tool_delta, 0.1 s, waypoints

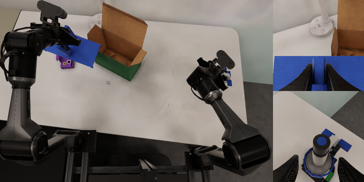R 357 670 333, 65 64 41, 53 0 -85, 51. L -265 517 426, 7 68 73, 94 20 -28, 16. Camera 878, 0 94 34, 100 0 0

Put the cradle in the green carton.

R500500500501499500501 L540541510487504499484
